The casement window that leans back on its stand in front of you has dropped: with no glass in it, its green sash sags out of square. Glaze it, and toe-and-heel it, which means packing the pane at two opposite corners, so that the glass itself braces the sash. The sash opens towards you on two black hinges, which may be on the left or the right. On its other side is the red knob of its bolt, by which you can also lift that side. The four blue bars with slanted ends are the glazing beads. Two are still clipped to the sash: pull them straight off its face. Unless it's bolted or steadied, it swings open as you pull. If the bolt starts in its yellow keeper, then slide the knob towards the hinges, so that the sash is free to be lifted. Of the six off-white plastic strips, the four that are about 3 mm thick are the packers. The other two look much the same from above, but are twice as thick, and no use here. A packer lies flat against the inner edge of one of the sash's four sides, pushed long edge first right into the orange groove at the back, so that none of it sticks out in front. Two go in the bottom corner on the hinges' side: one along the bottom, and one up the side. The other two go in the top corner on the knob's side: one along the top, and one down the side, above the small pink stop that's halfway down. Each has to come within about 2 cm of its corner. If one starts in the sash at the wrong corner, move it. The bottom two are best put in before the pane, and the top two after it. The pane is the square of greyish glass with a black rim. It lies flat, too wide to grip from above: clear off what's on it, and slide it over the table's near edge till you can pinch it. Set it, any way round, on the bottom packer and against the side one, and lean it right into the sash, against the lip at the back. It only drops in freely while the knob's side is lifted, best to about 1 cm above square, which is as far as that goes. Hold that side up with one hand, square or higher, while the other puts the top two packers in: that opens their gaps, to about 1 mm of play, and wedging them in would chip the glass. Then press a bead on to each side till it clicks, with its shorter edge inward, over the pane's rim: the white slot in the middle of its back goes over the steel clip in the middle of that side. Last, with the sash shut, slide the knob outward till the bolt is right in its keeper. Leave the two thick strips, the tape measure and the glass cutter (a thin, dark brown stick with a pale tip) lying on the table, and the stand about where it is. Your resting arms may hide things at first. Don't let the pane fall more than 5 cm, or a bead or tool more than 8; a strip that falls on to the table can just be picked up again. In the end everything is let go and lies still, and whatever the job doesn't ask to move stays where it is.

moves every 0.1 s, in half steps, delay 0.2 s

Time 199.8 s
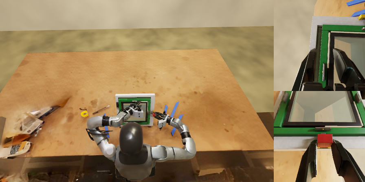C556 R533718342419531550499414550022e578698276 L508693352565532569506588454029e437677312

R498494505
R498494505
R498494505
R498494505
R498496505
R499494504
R499496504503502501524 L503494503503496490515
R499496504503502501524 L508490506504492482515
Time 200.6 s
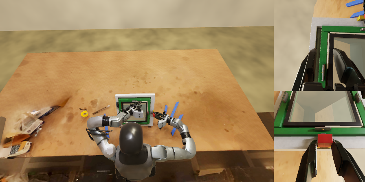C556 R533718342419531550499414550022e578698276 L508693351566532568506588453029e437677312

R499496503503500501519 L511484507505486473508
R498496501 L509480508505482466500
R503486484 L501478508504476456500
R507478466 L492476507500474451500
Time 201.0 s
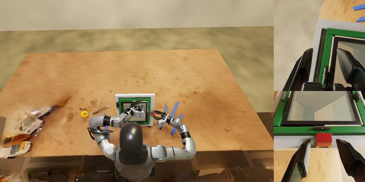C556 R533718343420530552499414550044e578697276 L510691352565522573519588457043e439680314

R519476468499508509500 L474478505494470445500
R526476485499516515500 L459480503491468442500
R548500515493536523500 L437492496481466439500
R563520536488550527500 L425498490477468438500
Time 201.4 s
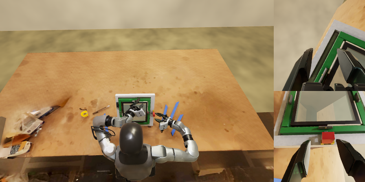C556 R537718337422532553502415553044e579694271 L508688354555505584552577462043e441688316

R574538549482560534500 L405514482471468440500
R578548549476562536500 L395524477467468441500
R576550548475564538500 L389544466465466447500
R575550546475564538500e490540491 L390556462462466450500
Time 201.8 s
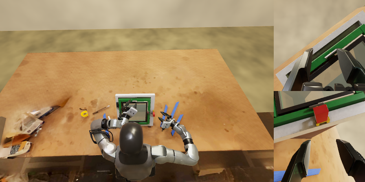C556 R547722343436525572531422555044e578697267 L492690353534503594583547469043e434696311

R570550544475564538500e488542496 L409560462466470463500
R567546542477562538500 L430552467471476472500
R564546539474562536500 L438564468469476477500
R562548538475562538500 L428576470466470482500
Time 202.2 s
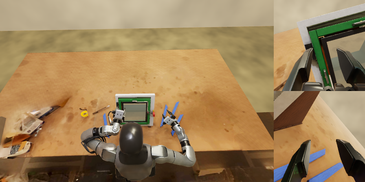C556 R561731352466525591571443542044e576704267 L471703346513521597598515484043e423704295

R558548533473562539500 L416588472463466490500
R558550529473562539500 L411602474458466493500e477506415
R554548522472562537500 L412614477453468493500e475488415
R553548518472562537500 L415612480456468490500
